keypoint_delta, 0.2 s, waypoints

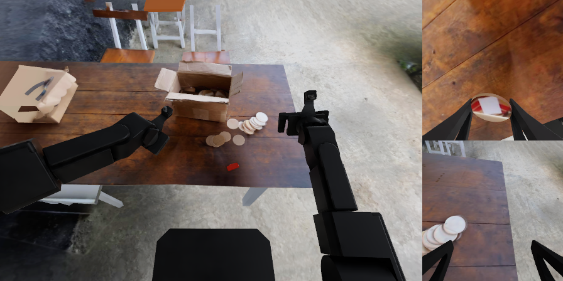R 298 517 391, 10 55 83, 99 -13 -3, 99. L -179 558 306, 0 96 28, 83 16 -53, 45. Base. Camera 641, 1 87 49, 100 -1 0

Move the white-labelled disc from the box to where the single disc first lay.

R500500500 L500502500492499505509502494
